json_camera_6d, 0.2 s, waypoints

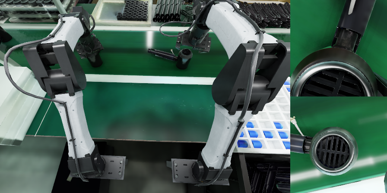R 218 -234 580, 11 7 99, 97 20 -12, 98. L -300 -242 668, -23 13 97, 82 -50 26, 77. Camera 549, -1 -46 -89
{"right": {"position": [0.218, -0.234, 0.580], "rotation": [0.211, -0.976, 0.047, 0.972, 0.205, -0.118], "gripper": 0.098}, "left": {"position": [-0.300, -0.242, 0.668], "rotation": [-0.519, -0.855, -0.006, 0.824, -0.503, 0.261], "gripper": 0.077}}

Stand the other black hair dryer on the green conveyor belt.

{"right": {"position": [0.218, -0.234, 0.580], "rotation": [0.211, -0.976, 0.047, 0.972, 0.205, -0.118], "gripper": 0.098}, "left": {"position": [-0.293, -0.240, 0.670], "rotation": [-0.518, -0.855, 0.000, 0.824, -0.500, 0.267], "gripper": 0.098}}
